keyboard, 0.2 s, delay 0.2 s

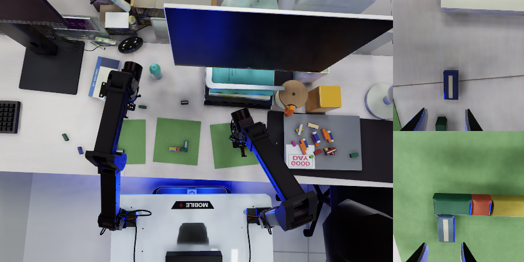R 189 920 69, -3 100 5, 12 6 -99, 27. L -254 902 213, -25 97 0, 15 4 99, 32. Camera 958, 3 100 9, 100 -3 0

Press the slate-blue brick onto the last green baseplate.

R> d4 f2 x27
